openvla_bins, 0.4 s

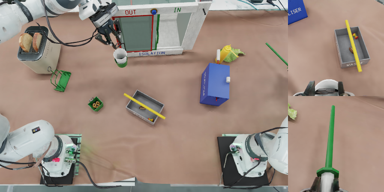R 926 -166 1074, -37 -41 83, 87 -48 15, 18. L -131 -249 825, 45 62 64, -64 73 -25, 32. Camera 1037, -1 -33 -94

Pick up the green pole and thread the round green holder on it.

128 128 127 127 128 128 1 128 128 128 128 128 128 0
